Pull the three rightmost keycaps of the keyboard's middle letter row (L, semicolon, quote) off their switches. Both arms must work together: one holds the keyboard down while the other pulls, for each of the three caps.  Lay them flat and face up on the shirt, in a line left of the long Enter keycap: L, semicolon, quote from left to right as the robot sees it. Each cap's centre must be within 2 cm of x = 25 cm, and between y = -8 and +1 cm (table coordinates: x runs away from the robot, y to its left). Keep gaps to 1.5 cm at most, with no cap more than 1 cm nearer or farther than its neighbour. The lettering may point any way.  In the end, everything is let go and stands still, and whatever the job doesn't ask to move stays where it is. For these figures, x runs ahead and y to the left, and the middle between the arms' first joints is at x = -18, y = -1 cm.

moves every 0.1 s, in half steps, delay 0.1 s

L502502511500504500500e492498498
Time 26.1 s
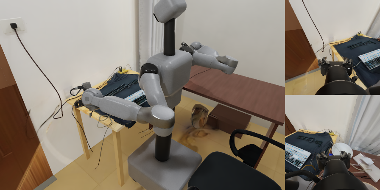C532 R558667662424560526533501595088e661634565 L411664490459558570587502549088e525629403

L507508536496514501500e471492494
L520518573492526500500e437484489
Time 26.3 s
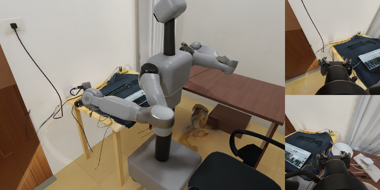C532 R558667662424560526533501595088e661634565 L411664491460559571588503547088e523629402

L535528609489540502500e408474489
L556538634487552502500e381468494
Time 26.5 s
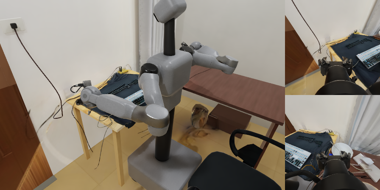C532 R558667662424560526533501595088e661634565 L413666500468561573593505537088e516627401

L579548645484560501500e360464504
L605554646484568501500e347462518
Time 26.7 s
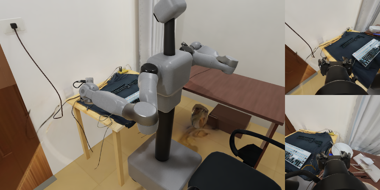C532 R558667662424560526533501595088e661634565 L419670513481564574598507519088e504623401

L629560639484572501500e342460533
L649566620484572499500e343462550
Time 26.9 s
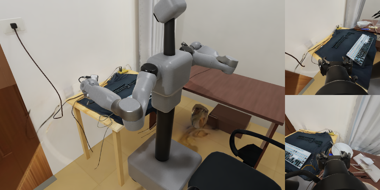C532 R558667662424560526533501595088e661634565 L429675528498568573599509494088e488620403

L662566598486572497500e350466565
L665562571486570497500e362470578
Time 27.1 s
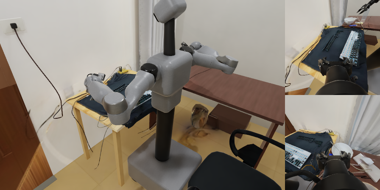C532 R558667662424560526533501595088e661634565 L444681540516572568595508469088e473616409

L660558545486566497500e376474585
L646548526489560496500e395482585
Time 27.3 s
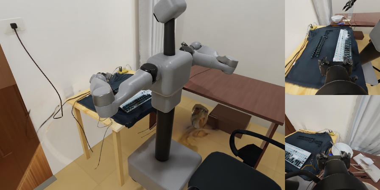C532 R558667662424560526533501595088e661634565 L460688546532575558585505447088e460613416

L622538511493550496500e417488575
L590528500495536497500e443488560
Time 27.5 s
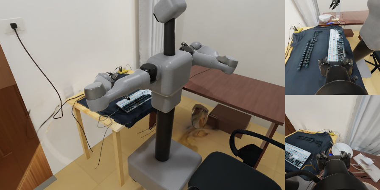C532 R558667662424560526533501595088e661634565 L474692548543576548573502431088e450611424

L554516497496522499500e466492536
L521508498498508500500e487498516
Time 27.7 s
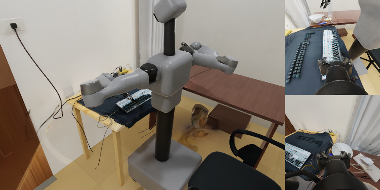C532 R558667662424560526533501595088e661634565 L482694548549576542565500424088e445610429

L504502501
hold
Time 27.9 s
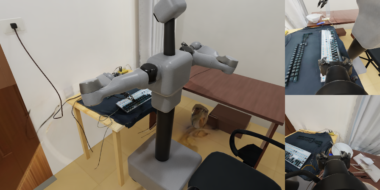C532 R558667662424560526533501595088e661634565 L483695548550577541563500422088e444610431

hold
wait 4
R500500500500500500460 L502504502500500500460
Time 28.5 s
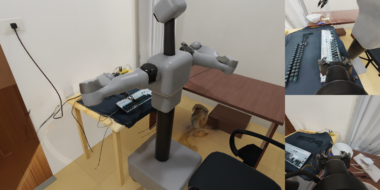C532 R558667662424560526533501595088e661634565 L483695548550577540563500422088e444610431

R500500500500500500460 L502510502500500500460
R500500500500500500460e508458500 L502508502500500500460
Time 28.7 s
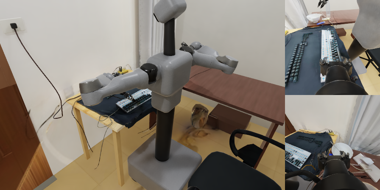C532 R558667662424560526533501595069e661633565 L484695548550576541563500422068e443610431

R500500500500500500461e512446500 L500508500500500500460
R502504498498500498472 L498510500500500500460
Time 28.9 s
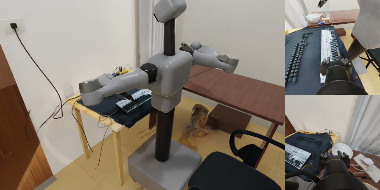C532 R558667662424560526533501595042e662630565 L484696549550576541563500422041e443610432

R500502500500500500484 L498510500500500500466
Re505462503 L498508500500500502482
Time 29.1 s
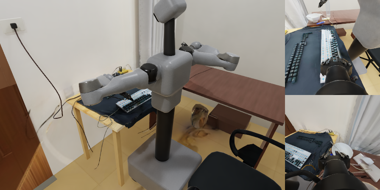C532 R558667662424560526533501595022e663627565 L484697549550576541563500422010e443610432

Re505452503 L500510500
R502504498 L502506498
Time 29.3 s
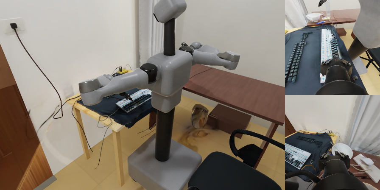C532 R558667662424559526533501594020e663624565 L483698549550577541563500423000e443610432

L502506498
Re503470505 L500508498
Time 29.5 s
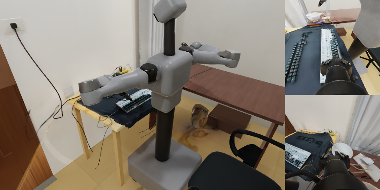C532 R558667662424560526533501594020e663621565 L484699549550577541563500423000e442610432

Re503462505 L500510498
L498510500
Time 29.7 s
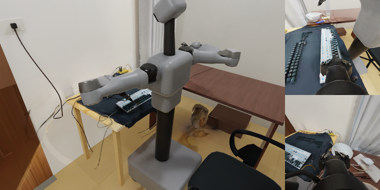C532 R558667662424560526533501594020e664619565 L484699548550577541563500423000e442611433

L500508500
L500508500
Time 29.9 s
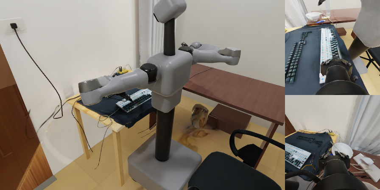C532 R558667662424560526533501594020e664617566 L484700549550577541563500423000e442611433

Re501474504 L498510500
Re501470504 L498512498
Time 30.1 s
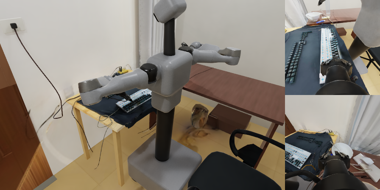C532 R558667662424560526533501594020e664616566 L484700549550576541563500422000e442611433

L498510498
L498510498
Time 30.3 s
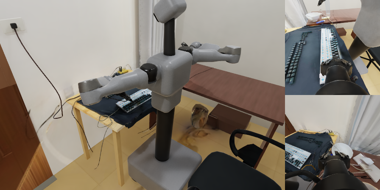C532 R558667662424560526533501594020e664613566 L484700549550576541563501422000e442611433

L498510498
L498510498
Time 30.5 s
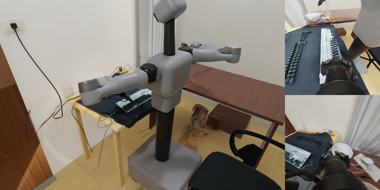C532 R558667662424560526533501594020e664613566 L484700549550576541563501422000e442611433

L498510498
L498510498
L498510498
L498510498
L497510495
R494500499500498500500e501500506 L497510495
R479502494500492498500e500502518 L497510495
R458504487502486498500e499506536 L497510495
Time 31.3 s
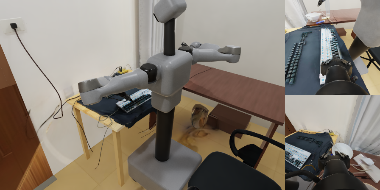C532 R557667662424560525531500595020e664613567 L484700549550576541563501422000e442611433

R437506477504478499500e497510553 L497510495
R417506467504470499500e492514570 L497510495
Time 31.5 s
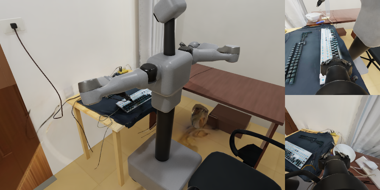C532 R552668660423560521526499597020e664613572 L484700549550576541563501422000e442611433

R401506455506462499500e486514587 L497510495
R389506443509458498500e480514600 L497510495
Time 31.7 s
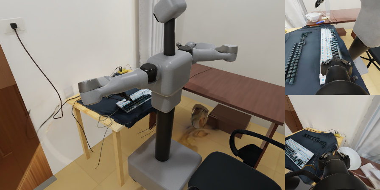C532 R543668657422561513515497599020e663615579 L484700549550576541563501422000e442611433

R384508429511452498500e470512608 L497510495
R379506414513446497500e458510618 L497510495
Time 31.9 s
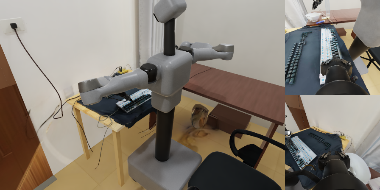C532 R532669651421561503499494600020e660616590 L484700549550576541563501422000e442611433

R383506405515444495500e446504624 L497510495
R387504391517440495500e432498625 L497510495
